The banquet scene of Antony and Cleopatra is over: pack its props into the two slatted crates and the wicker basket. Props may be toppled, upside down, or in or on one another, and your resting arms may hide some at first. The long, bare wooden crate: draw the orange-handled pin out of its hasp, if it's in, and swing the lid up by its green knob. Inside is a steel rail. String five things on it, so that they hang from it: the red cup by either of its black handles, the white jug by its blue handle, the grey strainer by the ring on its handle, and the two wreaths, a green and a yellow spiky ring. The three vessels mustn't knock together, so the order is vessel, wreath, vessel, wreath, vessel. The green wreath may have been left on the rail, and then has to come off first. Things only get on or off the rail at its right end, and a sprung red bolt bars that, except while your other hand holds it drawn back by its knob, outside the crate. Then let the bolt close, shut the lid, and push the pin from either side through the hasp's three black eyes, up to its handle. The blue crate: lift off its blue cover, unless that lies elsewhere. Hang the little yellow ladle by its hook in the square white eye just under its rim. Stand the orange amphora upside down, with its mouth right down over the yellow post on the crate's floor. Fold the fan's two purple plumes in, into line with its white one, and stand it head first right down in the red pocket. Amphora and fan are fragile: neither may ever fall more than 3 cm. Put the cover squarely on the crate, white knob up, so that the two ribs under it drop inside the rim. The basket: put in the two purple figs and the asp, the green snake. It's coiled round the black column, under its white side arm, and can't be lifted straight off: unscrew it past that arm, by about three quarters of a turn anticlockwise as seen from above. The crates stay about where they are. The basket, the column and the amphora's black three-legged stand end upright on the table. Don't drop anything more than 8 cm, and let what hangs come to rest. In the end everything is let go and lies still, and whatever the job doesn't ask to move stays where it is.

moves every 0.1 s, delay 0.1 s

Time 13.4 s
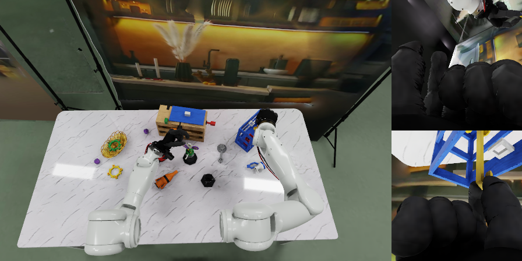C560 R586775425458577547427502431006e602729302 L491746380573456448549482585019e427762294

R494520505
R497506501
hold
hold
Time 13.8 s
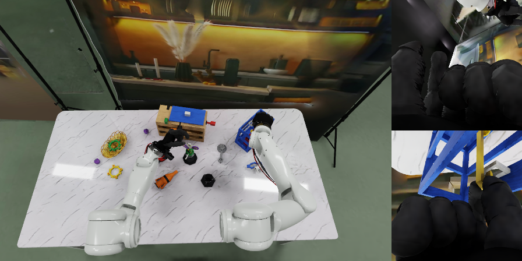C560 R584780426457577547428501431006e599733303 L491746380573456448549482585019e428762294

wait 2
R497500503500499501497
R494501505500498502497
R495501504
R498501502
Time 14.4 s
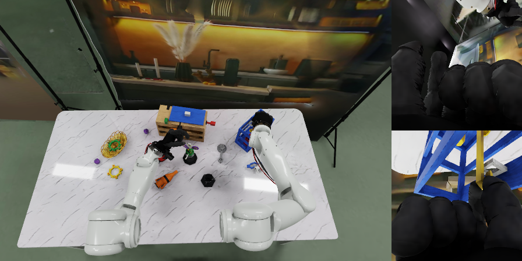C560 R583780427455577546429501430006e599733304 L491746380573456448549482585019e428762294

R499506501
R499512500
R499510499
R499505499
